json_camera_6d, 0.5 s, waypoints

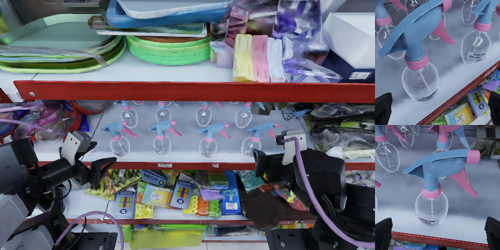R 241 74 510, -10 -41 90, 99 -11 6, 88. L -251 81 521, 55 -29 78, 80 44 -40, 89. Camera 558, 1 -68 -74
{"right": {"position": [0.241, 0.074, 0.510], "rotation": [-0.073, -0.904, -0.422, 0.993, -0.107, 0.058], "gripper": 0.088}, "left": {"position": [-0.251, 0.081, 0.521], "rotation": [0.228, -0.853, -0.470, 0.803, 0.438, -0.404], "gripper": 0.089}}

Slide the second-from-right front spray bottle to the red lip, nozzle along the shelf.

{"right": {"position": [0.239, 0.071, 0.508], "rotation": [-0.058, -0.901, -0.429, 0.986, -0.118, 0.114], "gripper": 0.089}, "left": {"position": [-0.251, 0.081, 0.521], "rotation": [0.228, -0.853, -0.469, 0.804, 0.437, -0.403], "gripper": 0.090}}
